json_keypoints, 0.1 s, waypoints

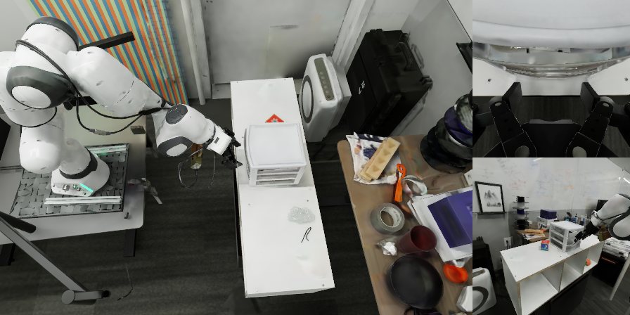R 595 0 398, 54 0 -84, 0 -100 0, 75. Camera 559 -516 1403, 2 45 -89, 100 -6 -1
{"arm": {"points": [530.3, -0.5, 498.9, 594.6, 47.4, 397.7, 594.6, -48.0, 397.4]}}

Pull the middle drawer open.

{"arm": {"points": [546.1, 1.4, 469.2, 608.7, 47.7, 366.4, 607.4, -47.1, 366.6]}}
